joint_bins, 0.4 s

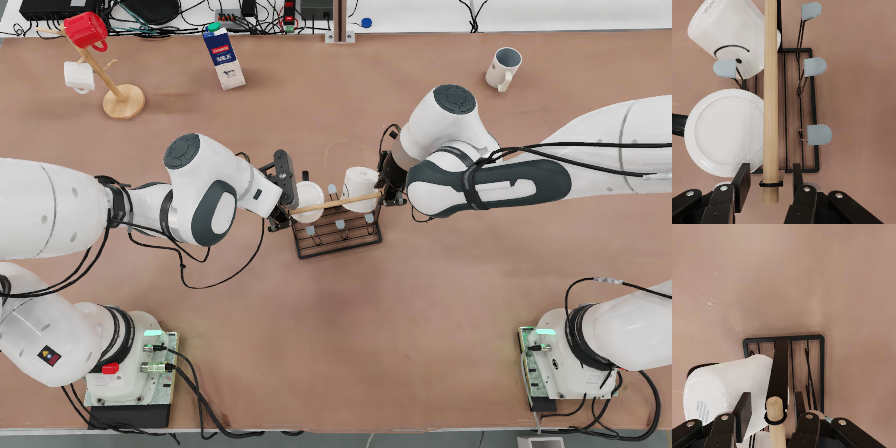R joints 19 5 32 -136 13 151 121, 324 -82 169, -2 23 -97, -99 -17 -2, 39. L joints -37 -7 -22 -155 -45 166 63, 274 136 167, 7 -38 -92, -98 -18 0, 39. Camera -88 22 1041, 36 1 -93, 0 -100 -1

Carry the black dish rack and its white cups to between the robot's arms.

126 121 129 128 132 122 125 113 130 119 128 125 133 120 123 111
